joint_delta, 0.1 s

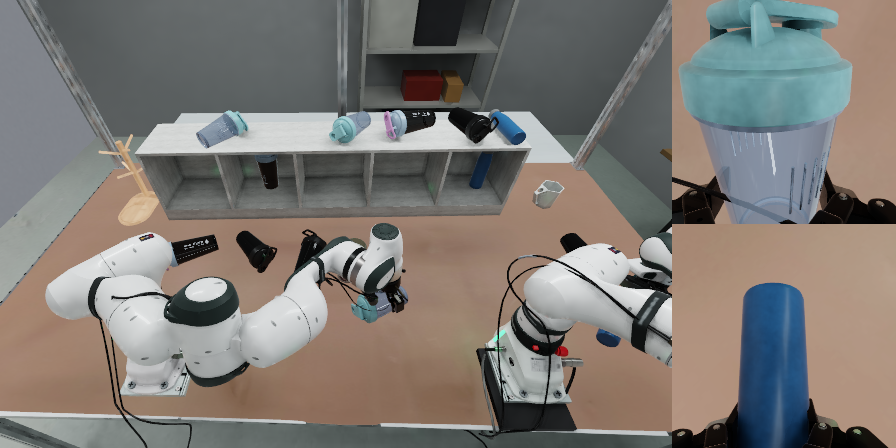R joints 28 -77 -101 -138 -80 88 -152, 97 -872 22, -27 26 -93, 70 72 0, 52. L joints 46 -80 -106 -95 -85 114 -157, 146 -156 32, 5 -12 -99, 90 44 -1, 75. Camera -441 -3 967, 71 2 -70, 2 -100 -1

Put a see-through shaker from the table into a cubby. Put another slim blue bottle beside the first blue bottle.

R499500504499503498500459 L497503502496502498500461
